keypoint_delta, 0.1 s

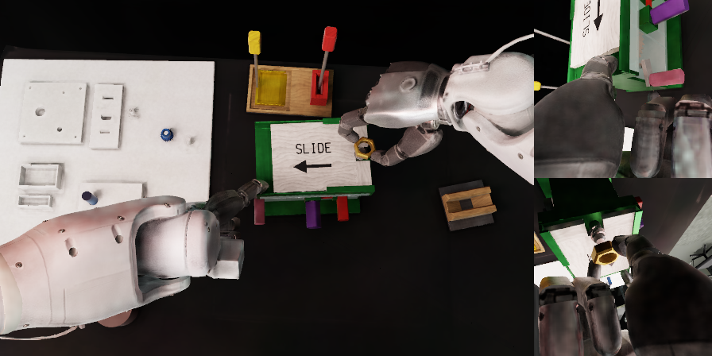R 141 775 234, -19 96 -20, 72 -1 -70, 26, tips -43 -80 197, -39 -112 197, -20 -78 101, 0 -78 92, 18 -85 81. L -19 843 171, 83 46 32, -42 89 -17, 58, tips -56 66 198, -53 134 198, -20 76 99, 0 77 93, 18 84 83. Camera 965, 0 97 24, 100 0 0

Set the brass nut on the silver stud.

R500503501510500491491500508t500500500m500500500 L500500500498504499502496500t500501500i500499500
